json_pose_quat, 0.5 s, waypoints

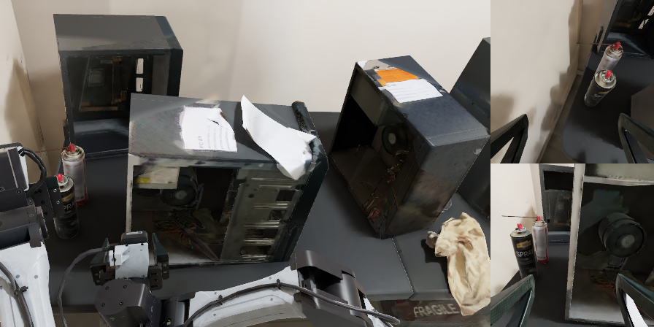R 220 215 187, 99 10 -5, 10 -99 3, 84. L 261 407 265, 76 27 -59, 34 -94 0, 91. Camera -258 158 862, 71 -19 -68, -12 -98 15
{"right": {"position": [0.220, 0.215, 0.187], "rotation": [0.024, -0.724, -0.049, -0.688], "gripper": 0.084}, "left": {"position": [0.261, 0.407, 0.265], "rotation": [0.078, -0.879, -0.155, -0.444], "gripper": 0.091}}

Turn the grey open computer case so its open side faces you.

{"right": {"position": [0.200, 0.019, 0.231], "rotation": [0.068, -0.785, -0.101, -0.607]}, "left": {"rotation": [0.078, -0.879, -0.155, -0.445], "gripper": 0.092}}
